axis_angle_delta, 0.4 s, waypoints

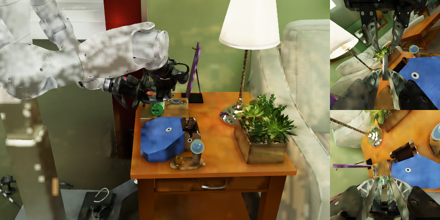R 516 14 204, 22 59 -78, -26 -73 -63, 35. L 494 56 163, 96 -20 -17, -26 -73 -63, 13. Camera 527 -976 681, -2 87 -49, 100 3 0

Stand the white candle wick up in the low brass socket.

right position: 0.5 1.5 -2.0; rotation: 0.27 0.36 0.89 0.3; gripper: 3.2
left rotation: 0.56 -0.04 -0.83 0.1; gripper: 0.0
